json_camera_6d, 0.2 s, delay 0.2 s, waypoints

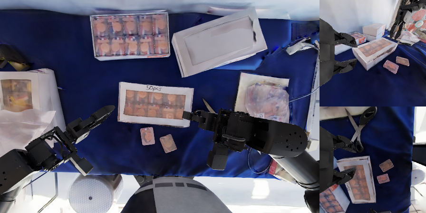R 128 35 701, -30 -10 95, -93 -17 -32, 62. L -185 15 677, 62 -48 63, -47 41 78, 46. Camera 783, 0 8 -100
{"right": {"position": [0.128, 0.035, 0.701], "rotation": [-0.194, 0.980, 0.042, -0.933, -0.172, -0.317], "gripper": 0.062}, "left": {"position": [-0.185, 0.015, 0.677], "rotation": [0.631, 0.775, -0.029, -0.472, 0.413, 0.779], "gripper": 0.046}}

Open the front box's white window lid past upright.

{"right": {"position": [0.120, 0.034, 0.707], "rotation": [-0.110, 0.992, 0.063, -0.960, -0.090, -0.266], "gripper": 0.055}, "left": {"position": [-0.183, 0.014, 0.683], "rotation": [0.586, 0.810, 0.016, -0.529, 0.368, 0.765], "gripper": 0.040}}
